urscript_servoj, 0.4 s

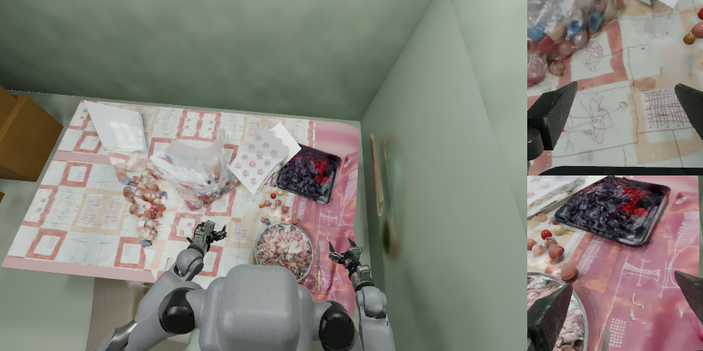R joints -131 61 71 136 38 -21 -16, 303 -337 255, 79 20 -58, 27 -96 3, 88. L joints 102 -47 -32 -141 -48 41 -25, 339 235 202, 70 -12 -71, -17 -99 0, 82. Camera 64 6 1435, 41 2 -91, 10 -100 2
servoj([-2.2782, 1.0578, 1.2418, 2.3760, 0.6630, -0.3613, -0.2846]) # right
rq_move(0) # right
servoj([1.7751, -0.8175, -0.5594, -2.4597, -0.8365, 0.7242, -0.4419]) # left
rq_move(19) # left

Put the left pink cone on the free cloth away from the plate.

servoj([1.3966, -0.7402, -0.1427, -2.4171, -1.0902, 0.7234, -0.8349]) # left
rq_move(79) # left
